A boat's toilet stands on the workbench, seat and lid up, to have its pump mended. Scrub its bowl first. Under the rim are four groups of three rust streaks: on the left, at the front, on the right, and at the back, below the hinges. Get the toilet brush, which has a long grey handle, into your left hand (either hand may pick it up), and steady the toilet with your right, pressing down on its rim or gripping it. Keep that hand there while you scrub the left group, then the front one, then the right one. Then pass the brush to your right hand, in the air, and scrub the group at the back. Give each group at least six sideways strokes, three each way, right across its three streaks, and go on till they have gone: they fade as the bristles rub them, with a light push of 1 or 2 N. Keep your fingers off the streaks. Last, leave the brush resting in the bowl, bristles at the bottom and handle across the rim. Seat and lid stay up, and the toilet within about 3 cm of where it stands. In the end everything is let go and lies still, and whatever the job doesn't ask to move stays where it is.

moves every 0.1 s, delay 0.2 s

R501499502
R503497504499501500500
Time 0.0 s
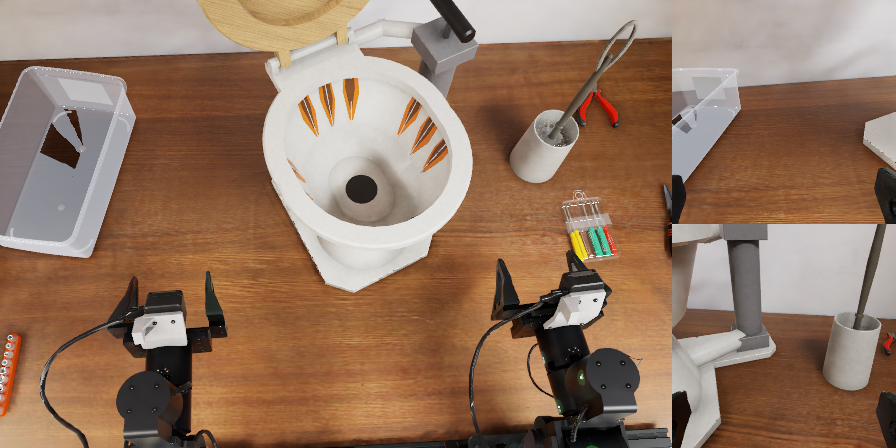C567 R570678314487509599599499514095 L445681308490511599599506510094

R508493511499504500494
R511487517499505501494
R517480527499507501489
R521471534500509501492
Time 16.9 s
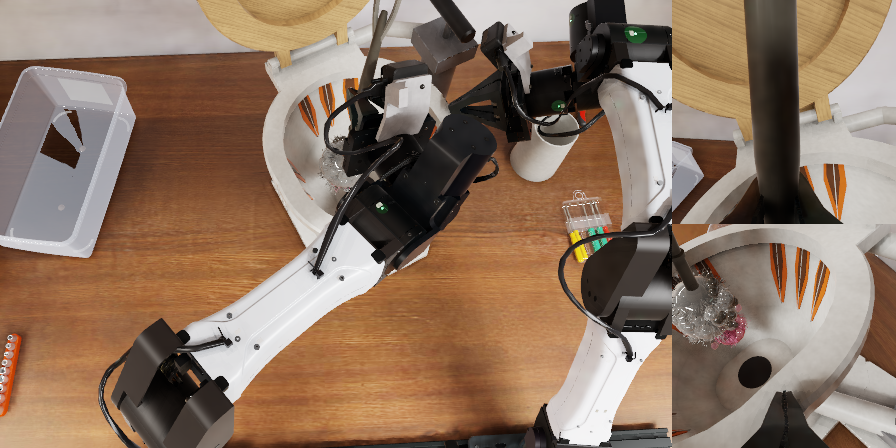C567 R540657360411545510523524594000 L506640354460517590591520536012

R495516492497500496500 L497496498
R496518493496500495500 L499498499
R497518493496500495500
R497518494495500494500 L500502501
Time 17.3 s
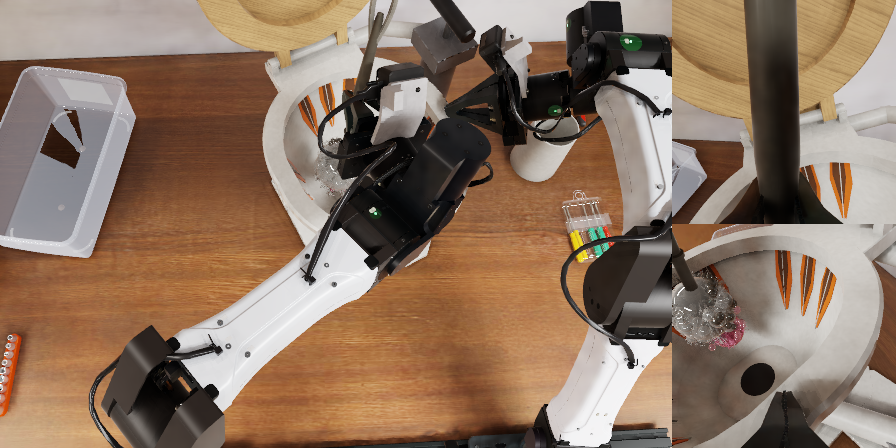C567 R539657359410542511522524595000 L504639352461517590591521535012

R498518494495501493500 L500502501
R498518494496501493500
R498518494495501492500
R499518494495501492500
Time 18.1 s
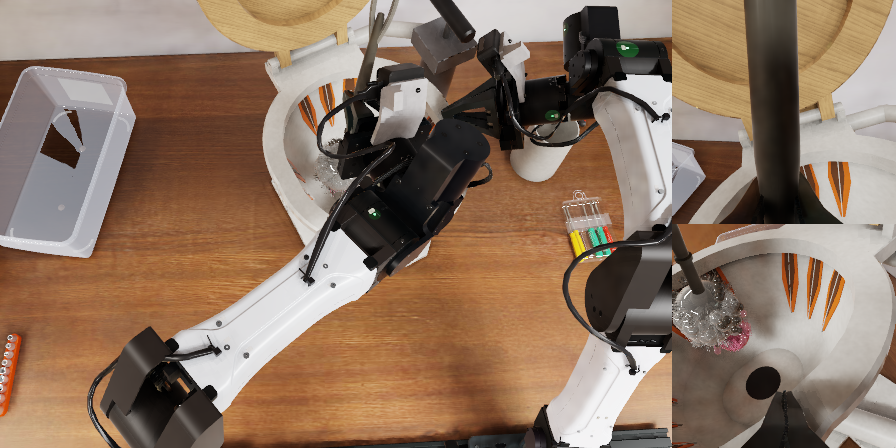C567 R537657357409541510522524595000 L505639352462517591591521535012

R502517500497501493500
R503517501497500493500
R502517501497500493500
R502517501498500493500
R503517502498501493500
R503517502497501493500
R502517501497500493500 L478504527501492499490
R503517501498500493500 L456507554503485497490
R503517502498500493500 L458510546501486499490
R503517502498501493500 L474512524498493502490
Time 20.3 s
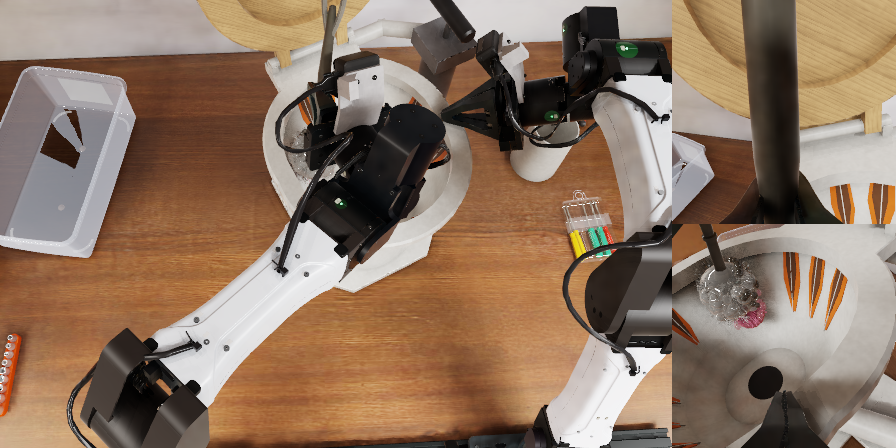C567 R537657357409541510522525594000 L494640356457517588590516541012

R503517502498500493500 L522501436497514505490
R503517501497500493500 L548498403497525505490
R503517502498500493500 L559493420499524504490
R503517502498501493500 L555493453501517502490
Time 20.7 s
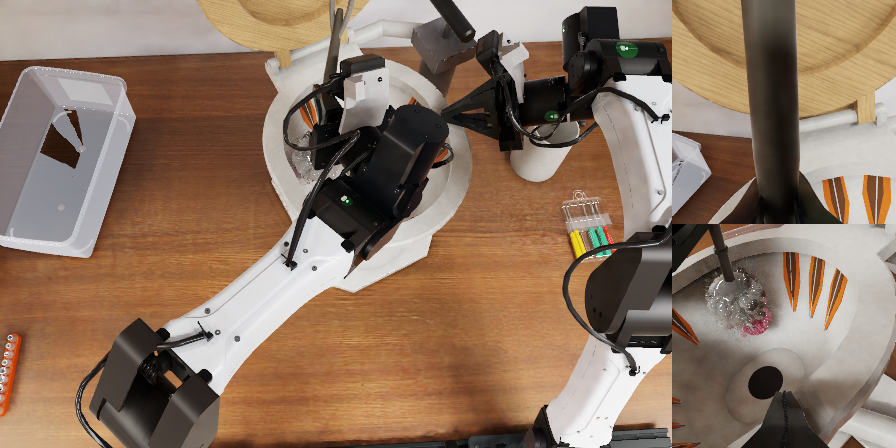C567 R537657357409541510522525594000 L498643353461519590592519535012

R503517502498501493500 L503504497499499504490
R503517502498500493500 L460509520498487505490
R503517501497500493500 L439507562499475503490
R503517502498500493500 L432505594501468501490
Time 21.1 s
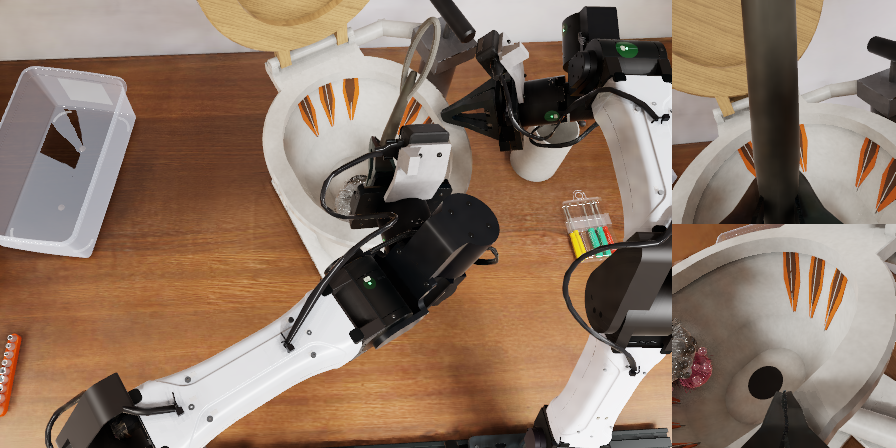C567 R537657357409541510522525594000 L511640338478518596597519518012

R502517502498501493500 L460504583501476501490
R503517502498501493500 L488504554501487501490
R503517501497500493500 L505502491498501504490
R503517501497500493500 L509501449497508505490
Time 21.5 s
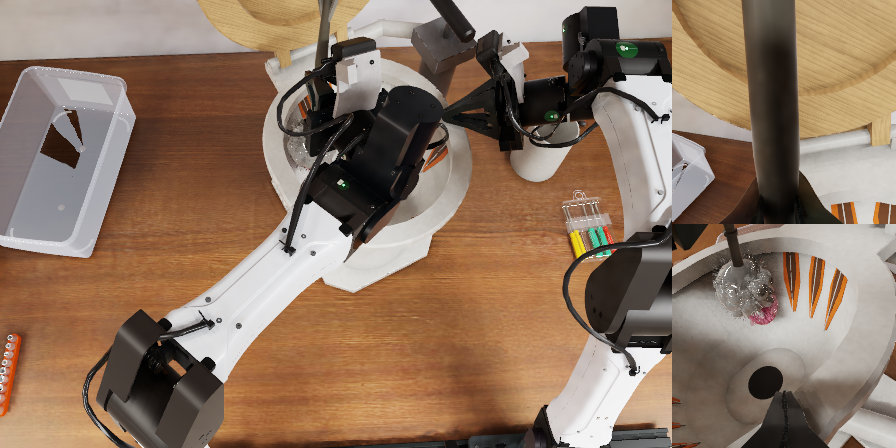C567 R537657357409541510522525594000 L493641361454517587588516544012

R503517502498500493500 L538499420498519504490
R503517502498501493500 L565491411500527503490
R503517502498501493500 L551495441500519503490
R503517502498500493500 L526501472499509504490
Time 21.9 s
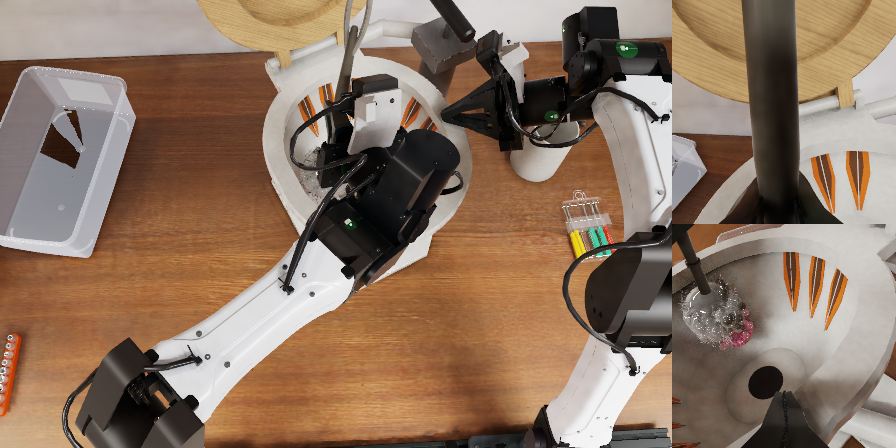C567 R537657357409541510522525594000 L502642347466518592593519530012

R503517501497500493500 L470506522498489504490
R503517502498500493500 L434508552498476504490
R503517502498501493500 L434504580500472502490
R503517502498501493500 L457500593502474500490
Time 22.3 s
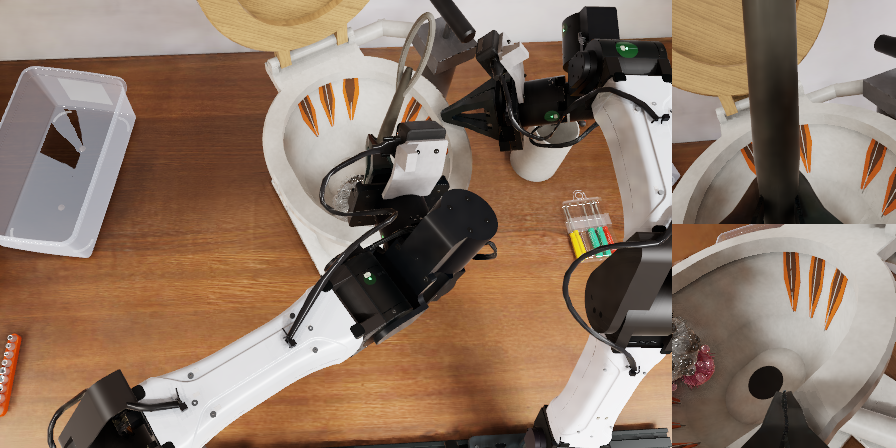C567 R537657357409541510522525594000 L508640340474518595596519523012

R503517502498500493500 L480504558500485502490
R503517501497500493500 L492505519499494503490
R503517502498500493500 L513500456498508504490
R503517502498501493500 L532501414497519505490
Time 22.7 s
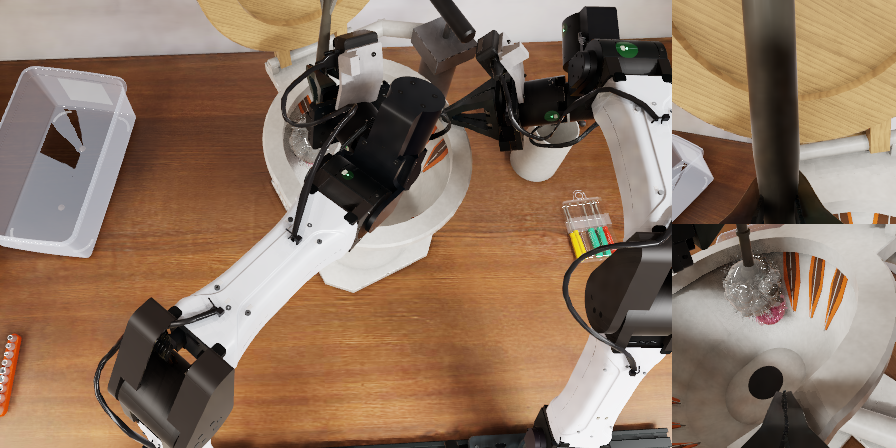C567 R537657357409541510522525594000 L493642364452518586588517545012

R503517502498501493500 L555495412498524504490
R503517502498500493500 L565489434501522503490
R503517501497500493500 L528499474500509503490
R503517502498500493500 L489509496498498505490
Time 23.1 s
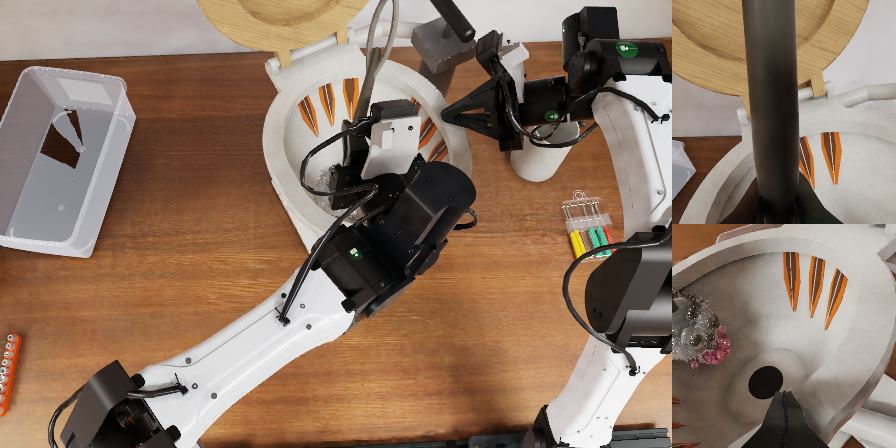C567 R537657357409541510522525594000 L507640341473518595595518524012

R503517502498501493500 L448509543499481504490
R503517502498501493500 L423508581499469504490
R503517502498500493500 L443505589500472502490
R503517501497500493500 L479501576502482500490
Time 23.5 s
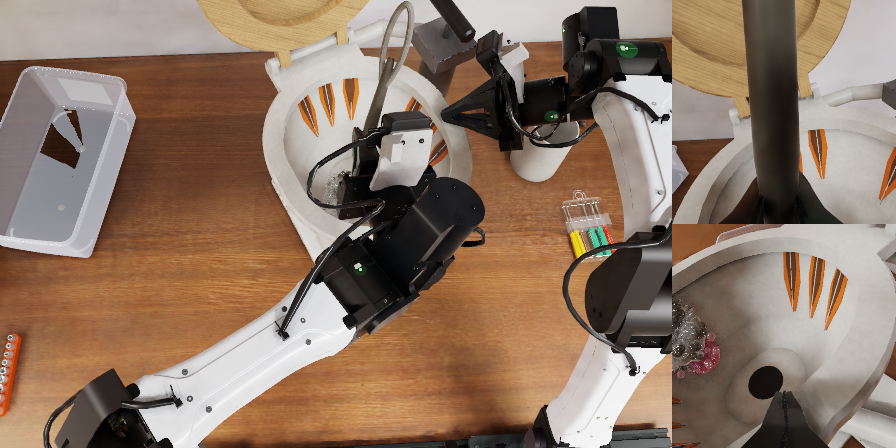C567 R537657357409541510522525594000 L508640340474518595596518523012

R503517502498500493500 L500501534500493502490
R503517502498501493500 L504501504499499503490
R503517502498501493500 L519494486499513498490
R503517502498501493500 L535492478499525494490
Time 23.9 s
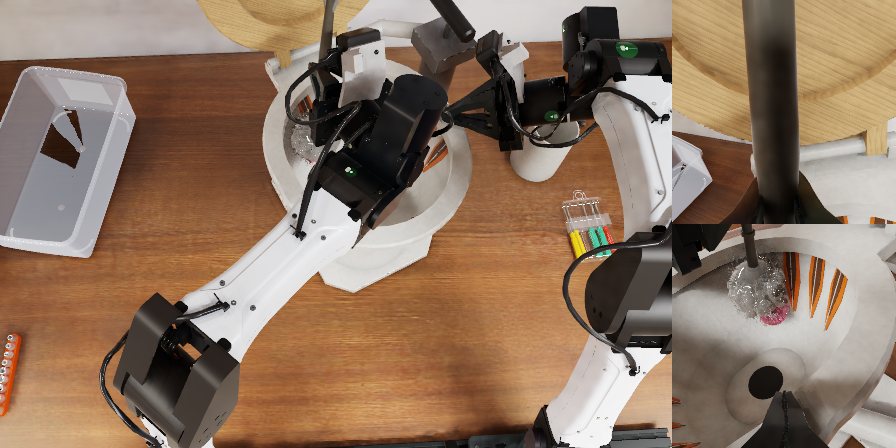C567 R537657357409541510522525594000 L494642365452517586587518545012

R502517501497500493500 L552488469499545488490
R503517501497500493500 L560487464499561484490
R503517502498500493500 L558491463498572482490
R503517502498500493500 L559496462497579482490
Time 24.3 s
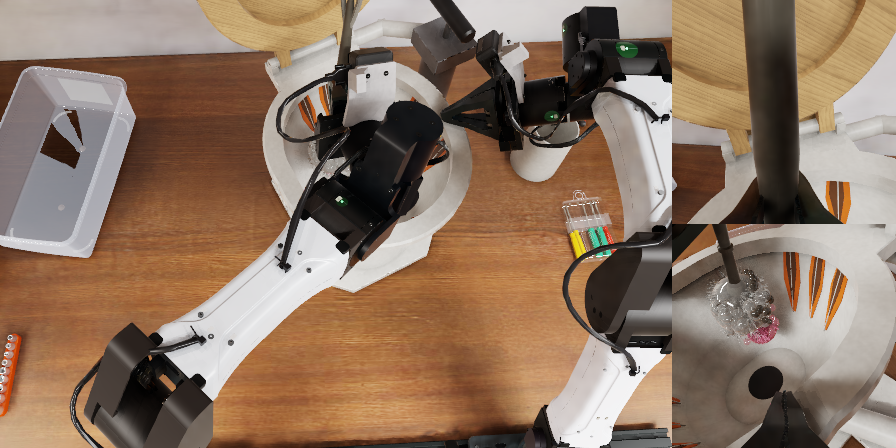C567 R537657357409541510522525594000 L500641360470519593595512528012

R503517502498501493500 L552503466496578484490
R503517502498501493500 L549506464496578485490
R503517502498500493500 L543506464497568487490
R503517501497500493500 L535502464498559488490
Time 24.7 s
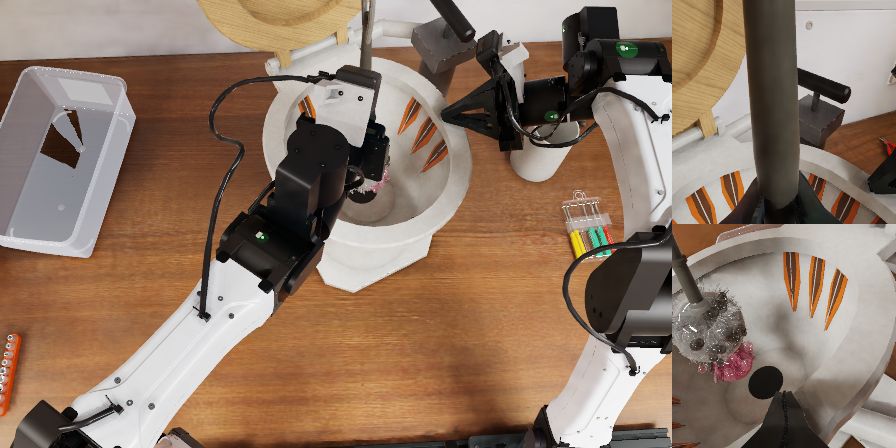C567 R537657357409541510522525594000 L512638351543518588590490458012

R503517502498500493500 L527507471497541493490
R503517502498501493500 L520514479495526497490
R503517502498501493500 L513511487496515499490
R503517502498500493500 L507509495496509499490
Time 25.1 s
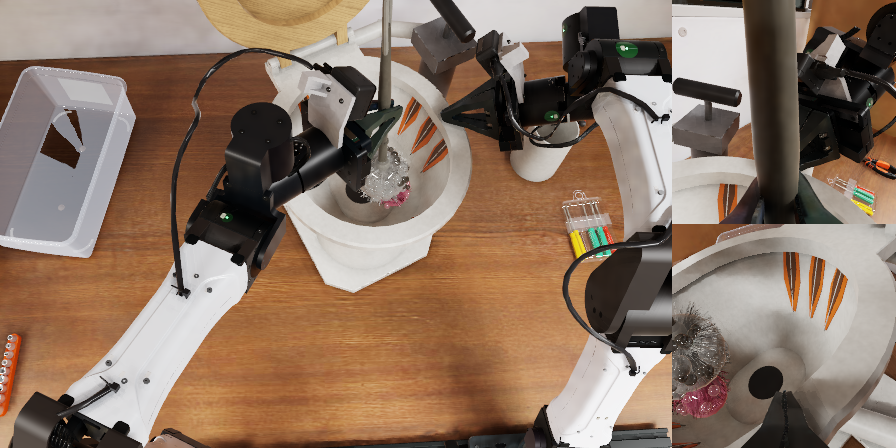C567 R537657357409541510522525594000 L520636344581510557558482421012

R502517501497500493500 L504510499496505500490
R503517502498500493500 L503510502496503500490
R503517502498501493500 L502508502497502500490
R503517502498501493500 L501504502
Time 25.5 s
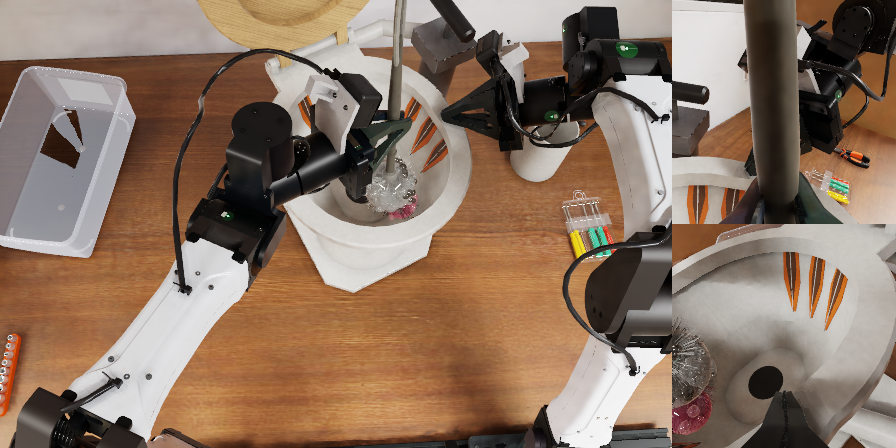C567 R537657357409541510522525594000 L522637342586510550551481416012

R503517502498500493500
R502517501497500493500
R503517502498500493500
R503517502498501493500
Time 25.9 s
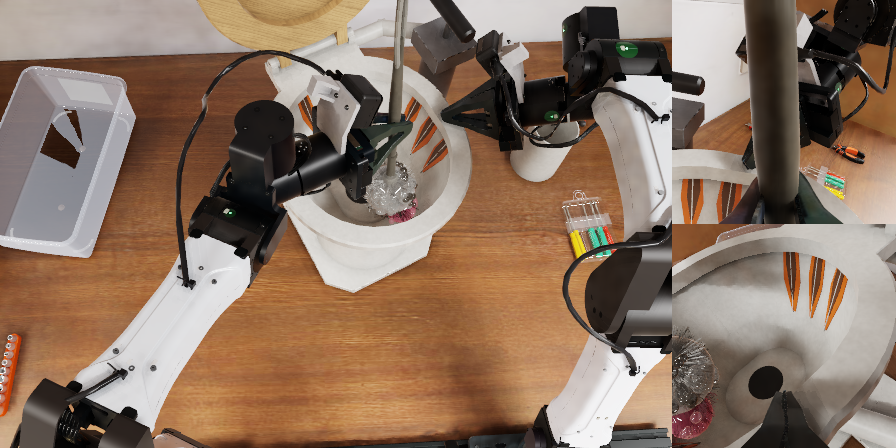C567 R537657357409541510522525594000 L522639342587511548549478416012

R503517502498501493500 L500498501
R503517502498500493500 L499498501
R503517501497500493500 L500498501
R503517502498500493500 L500498501
R503517502498501493500 L500498500
R503517502498501493500 L500498500
R503517502498500493500 L526505515501501500490
R503517501497500493500 L552513529501503500490
R503517502498500493500 L549514519501504500490
R503517502498501493500 L532510499499503500490
R503517502498501493500 L486496461501499499490
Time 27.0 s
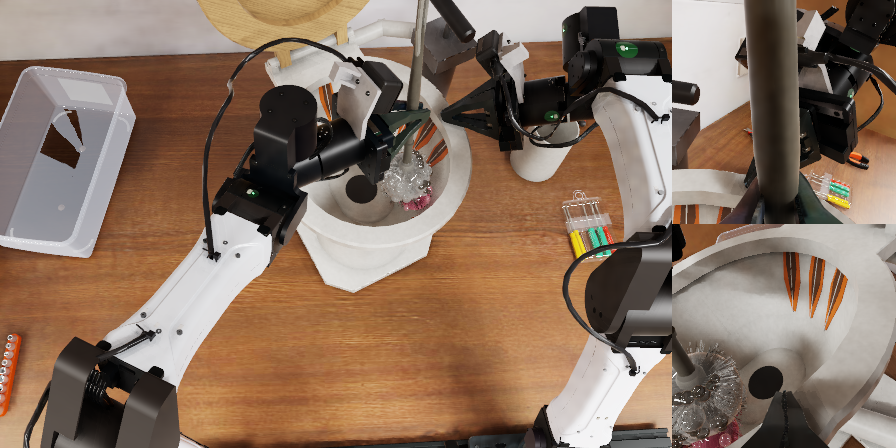C567 R537657357409541510522525594000 L528640347588510547548479415012

R503517502498500493500 L458494430502497499490
R503517501497500493500 L428490445503489498490
R503517502498500493500 L414487480504482497490
R503517502498501493500 L454503494498491499490
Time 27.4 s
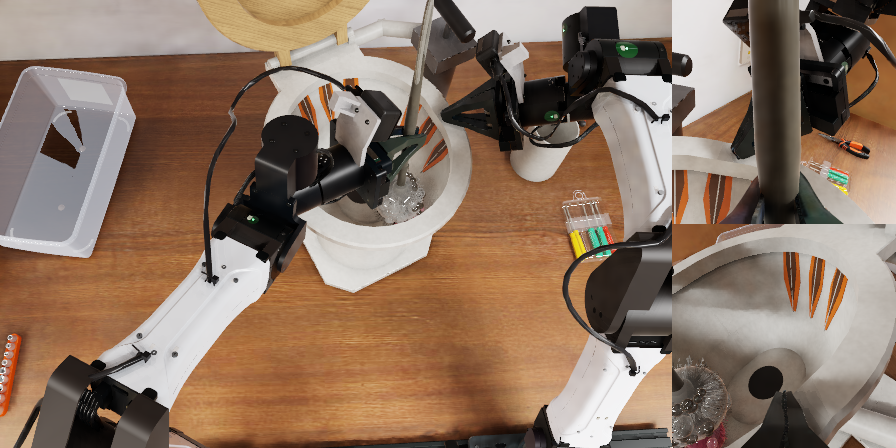C567 R537657357409541510522525594000 L524644339586511550551480417012

R503517502498501493500 L498513487496501501490
R503517502498500493500 L560512493495515501490
R503517501497500493500 L599510507495522502490
R503517502498500493500 L585506537497515501490
